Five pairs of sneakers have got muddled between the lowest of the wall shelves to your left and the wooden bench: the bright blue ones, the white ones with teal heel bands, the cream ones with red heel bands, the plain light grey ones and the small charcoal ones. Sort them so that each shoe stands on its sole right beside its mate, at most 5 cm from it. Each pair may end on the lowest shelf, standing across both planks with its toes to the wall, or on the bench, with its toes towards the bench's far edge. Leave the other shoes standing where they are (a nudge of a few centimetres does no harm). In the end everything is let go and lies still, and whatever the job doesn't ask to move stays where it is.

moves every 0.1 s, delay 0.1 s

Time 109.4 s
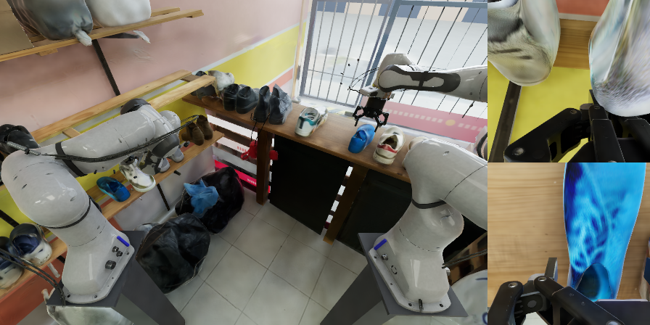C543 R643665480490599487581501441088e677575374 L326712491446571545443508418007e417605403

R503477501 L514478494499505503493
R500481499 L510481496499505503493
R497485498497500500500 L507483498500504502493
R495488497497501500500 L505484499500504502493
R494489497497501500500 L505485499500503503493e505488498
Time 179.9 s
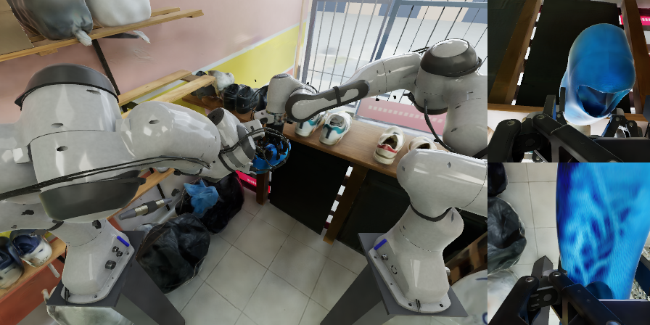C543 R522668435492599486580498441069e634570402 L512656423542579544421508560088e440549309

L510525513
L508521512
L507519510
L506518508
L505517507
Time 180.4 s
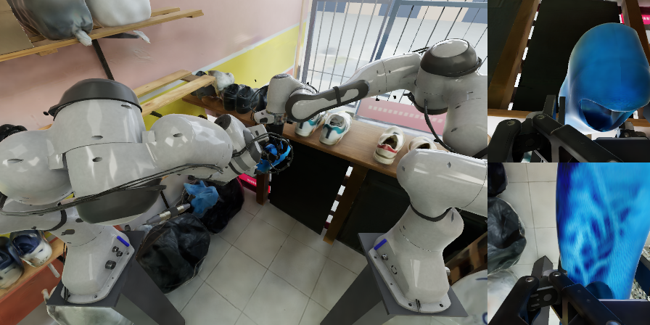C543 R522669435493599486580497441069e634570402 L515661426542579545420508560088e445556312

L504517506
L504517506
L504517506
L503514506
L501512504
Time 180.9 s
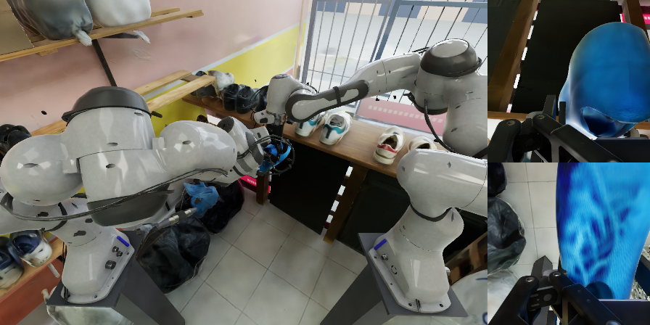C543 R522669435493599486580497441069e634570402 L517664428542579545421507560088e447559313

L500510503
L499509501
L499509501
L499509501499501502460
L499508501499501502460
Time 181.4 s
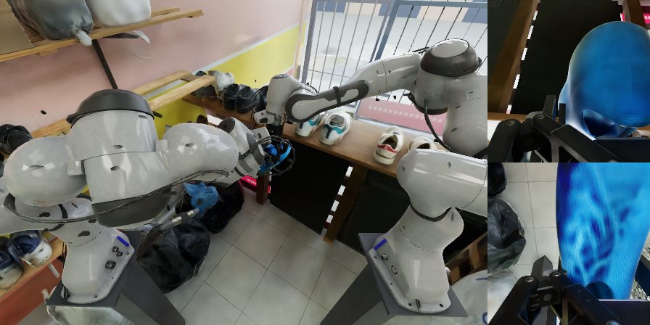C543 R522669435493599486580497441069e634570402 L517665428541579544421507561086e448560313

L499505502500500501460
L500502501500500501460
R498497500 L501500500500500500460
R497496500 L500500500500500500460
R497496500 L500500500500500500460
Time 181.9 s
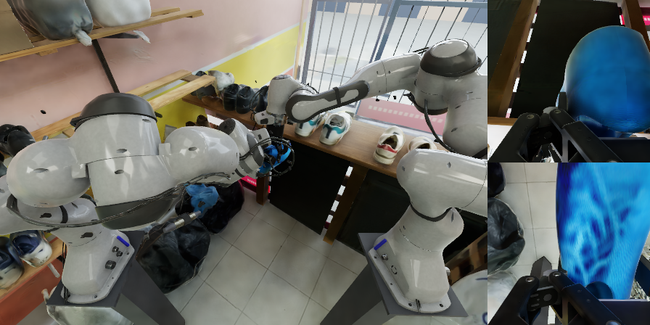C543 R523669435493599485580497440069e634570402 L517667428541580544421507561066e448561313

R497496500 L500500500500500500460
R497497499
R497497499
R497497499
R497497499
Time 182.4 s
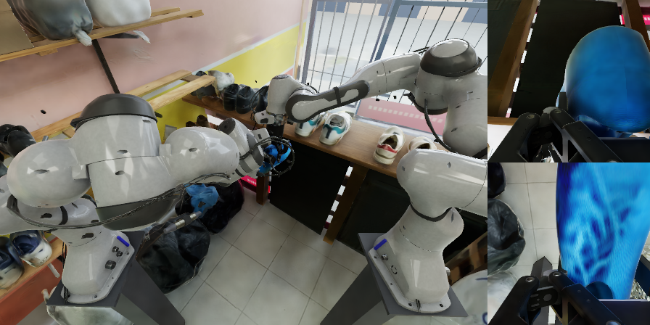C543 R523669436493599486580497440069e634570401 L517666429541580544421507561066e448561313

R497498498
R497498498 L500502499
R497498498 L500502498
R497498498 L500502498
R497498498 L500502498
R497499498 L500502498
R497499498 L500502498
R497499498 L500502498
R497499498 L500502498
R497499498 L500502498
R497499498 L500502498
R498499498 L500502498
R498499498 L500502498
R498499498500500501520 L500502498
R498499498500500501520 L500502498
R498499498500500501520 L500502498
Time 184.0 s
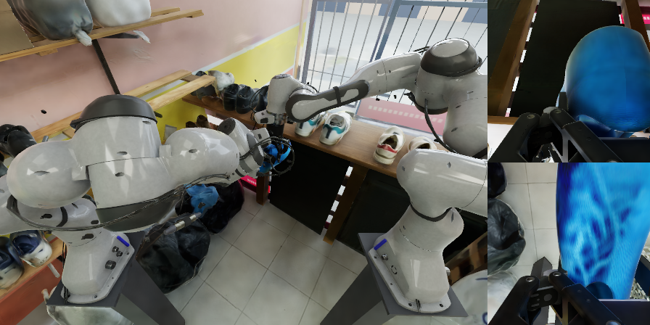C543 R522668435492599486581498441077e634570401 L517666429541580544421507561066e449562312

R501501500500500500512
R509508504 L500497501
R513512506500502497500 L501495501
R512511506500502498500 L501494500
R510508505 L500494501
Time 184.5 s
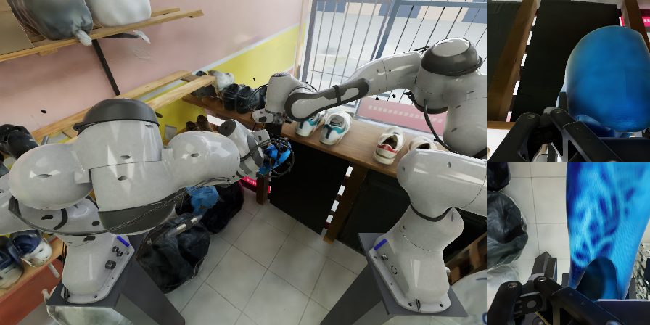C543 R521667434491598485581498441089e634569401 L517668428541580544422506562066e449563312

R505504505 L500495501
R501501503 L499495500
L500496500
R498500501 L500497499
R499493502 L499498499
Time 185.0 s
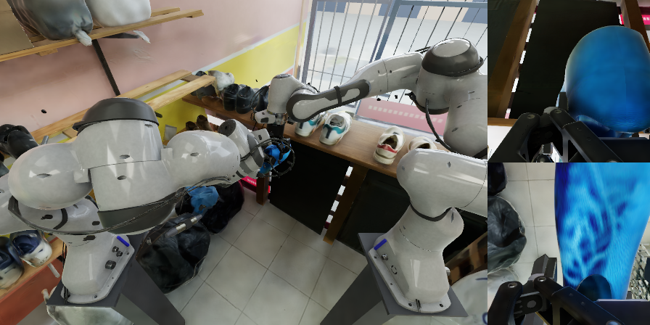C543 R523668435492599485580498440089e635569401 L517667429541580545421506561066e449563312

R499485502
R500476503 L498501499
R502470504 L497502499
R506464504 L497502499
R508461503 L497502499
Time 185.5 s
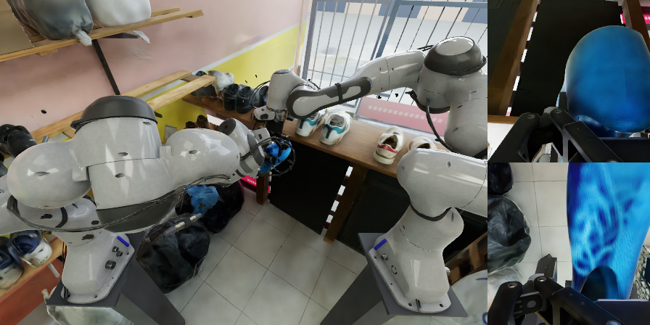C543 R521662437490599488580501440089e636568400 L517666429541579545421507561066e449562312

R509457502498500498500e506488493 L498502499
R509454502498499498500e505487493
R511453497497499498500 L491502500500498500490
R513454493497499498500 L483503502500495500490
R517456487497498499500 L471505503500492500490
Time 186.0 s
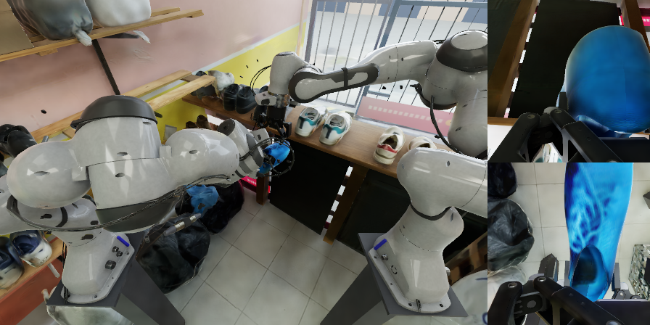C543 R523647439491599488579500439089e638564398 L515667429540580545420507559066e448562312

R520458481498498499500 L464506503500489500490
R524461475498498499500 L458506503500487500490
R526464470498498498500 L455505503501486500490
R526468470498498498500 L454504503501485500490
R525471471498499498500 L454504503500484500490e496494497
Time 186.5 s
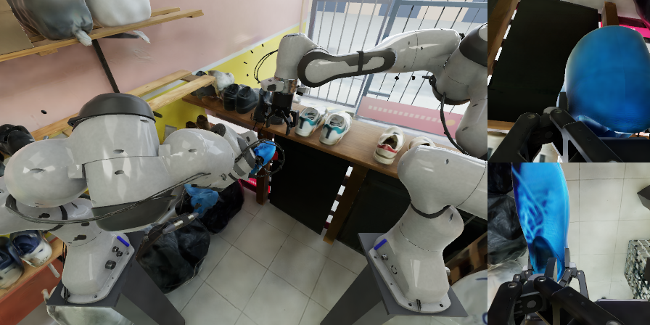C543 R528633433490599488580501440089e644559393 L500670431532580551412506546066e448560312

R519481478498499498500 L454504503500484499490e497494499
R513489484498500498500 L454503504500484499490
R509495489497500498500 L454502505500484499490
R506497490497500498500 L454502507501483499490
R505496492497500498500 L454503508501483499490
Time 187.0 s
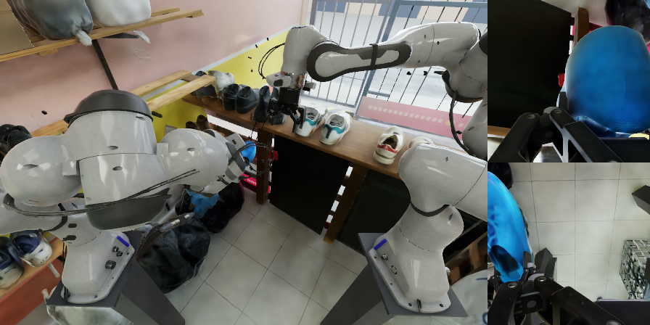C543 R532629430491599488581500441089e648556390 L482673432521580556404505529066e447559312

R505496492497500499500 L454503509501483498490
R504496494 L453504509501483498490
R503496497 L453503510501483499490
R503498499 L453503511501483499490
R502499500 L454503511501483499490
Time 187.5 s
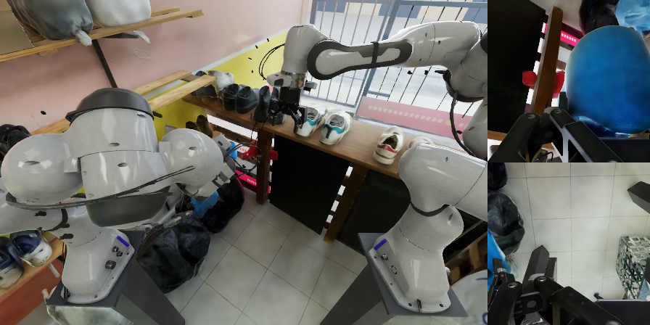C543 R533628428492599486580498440089e648556389 L464676434510580560401505509066e447559313

L454502512501483499490
L453502512502483499490
L453501511502483499490
L453501511502483499490
L453502511502483499490
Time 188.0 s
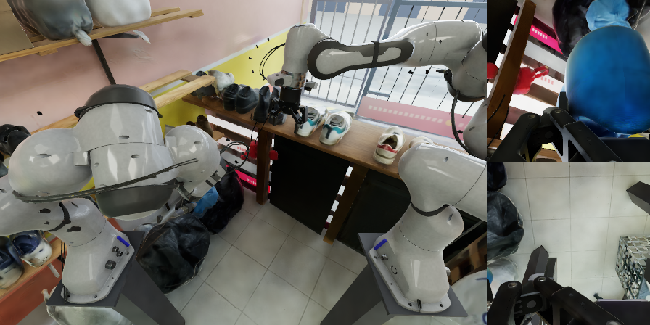C543 R533628428492599486580498440089e649555389 L446678436498580560401504490066e449559318

L453502511502483499490
L452502512503483499490
L452502513503483499490
L451502513503484500490
L450502514503484501490
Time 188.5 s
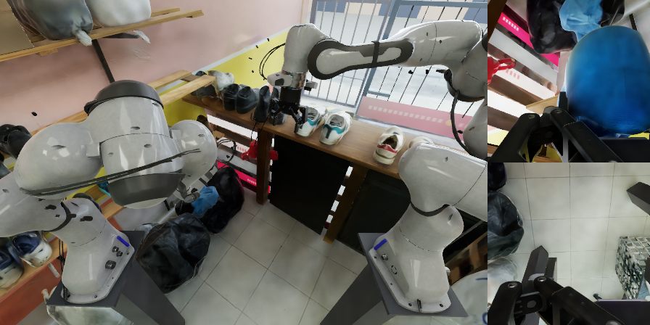C543 R533628428492599486581498441089e649555389 L429681437487580558404505472065e450560324

L449503514504484501490
L449503514504484501490e510520513
L449503515505485502490
L448504515505486502490
L448505515504486503490
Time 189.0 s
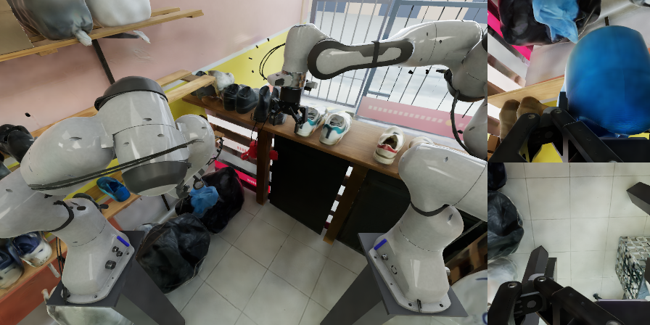C543 R533628428492599486581498441089e649555389 L412682439476580555410504456065e451561331

L447506516504487503490e511529516
L447506517504487502490
L446506517504487502490
L446507517504488502490
L447507517504489502490
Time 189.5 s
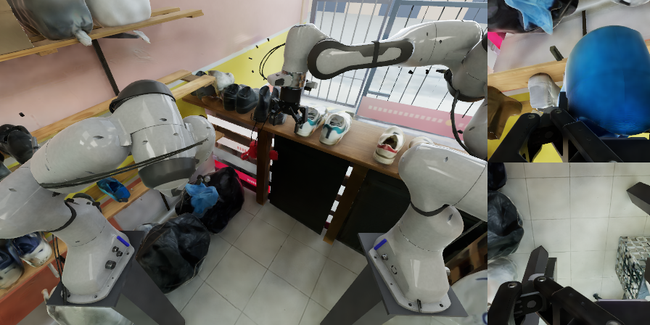C543 R533628428492599486581498441089e649555389 L394685441467579552418502443065e453566338

L447508518503489502490
L447508519503489502490
L446508520503490502490
L447508521503490502490
L448509523503491502490
